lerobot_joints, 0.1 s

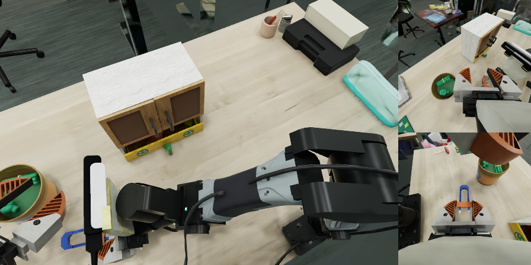R joints 62 109 56 21 -11 -7, 214 224 75, 22 82 -53, 97 -26 0, 53. L joints 36 79 63 -67 60 81, 290 261 215, 56 -65 -51, -76 -65 -1, 61. Camera 66 58 659, 41 -21 -89, -46 -89 0
{"right_j1.pos": 61.8, "right_j2.pos": 109.2, "right_j3.pos": 55.7, "right_j4.pos": 20.7, "right_j5.pos": -10.6, "right_j6.pos": -7.2, "right_grip.pos": 49, "left_j1.pos": 36.1, "left_j2.pos": 78.9, "left_j3.pos": 63.1, "left_j4.pos": -66.9, "left_j5.pos": 59.5, "left_j6.pos": 81.2, "left_grip.pos": 57}

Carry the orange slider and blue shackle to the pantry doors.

{"right_j1.pos": 59.2, "right_j2.pos": 107.3, "right_j3.pos": 54.4, "right_j4.pos": 17.2, "right_j5.pos": -15.6, "right_j6.pos": -12.7, "right_grip.pos": 36, "left_j1.pos": 36.1, "left_j2.pos": 78.9, "left_j3.pos": 63.1, "left_j4.pos": -66.9, "left_j5.pos": 59.5, "left_j6.pos": 81.2, "left_grip.pos": 57}
